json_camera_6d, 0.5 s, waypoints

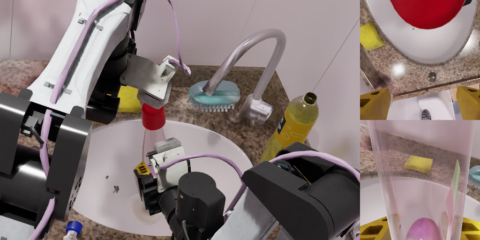R -42 79 1000, -36 -58 73, 93 -29 23, 40. L -117 -37 881, -13 51 85, -18 83 -53, 63. Camera 856, 25 -65 -72
{"right": {"position": [-0.042, 0.079, 1.000], "rotation": [-0.084, -0.762, -0.642, 0.929, -0.293, 0.226], "gripper": 0.040}, "left": {"position": [-0.117, -0.037, 0.881], "rotation": [0.974, 0.224, 0.012, -0.184, 0.829, -0.527], "gripper": 0.063}}

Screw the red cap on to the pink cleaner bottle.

{"right": {"position": [0.031, 0.072, 1.018], "rotation": [0.054, -0.849, -0.526, 0.996, 0.011, 0.085], "gripper": 0.024}, "left": {"position": [-0.131, -0.004, 0.894], "rotation": [0.961, 0.030, 0.276, 0.142, 0.800, -0.583], "gripper": 0.063}}
